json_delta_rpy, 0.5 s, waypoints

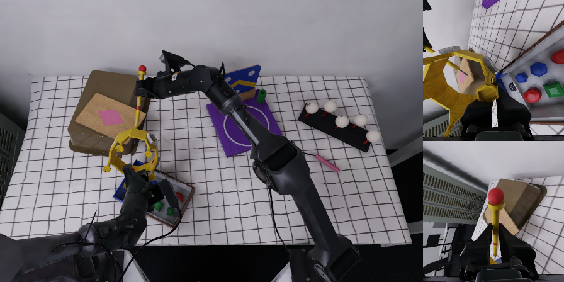R 445 185 206, 19 82 -53, 37 -56 -74, 11. L 230 181 113, 74 8 -67, -61 -33 -72, 5. Camera 0 3 850, 41 -2 -91, -1 -100 1

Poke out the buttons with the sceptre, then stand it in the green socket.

{"right": {"position": {"x": 3.9, "y": -4.1, "z": -4.0}, "rotation": {"roll": -0.8, "pitch": 0.4, "yaw": -0.2}, "grip": 0.00}, "left": {"position": {"x": 2.3, "y": 26.0, "z": 6.0}, "rotation": {"roll": 18.8, "pitch": 3.3, "yaw": -13.3}, "grip": 0.00}}
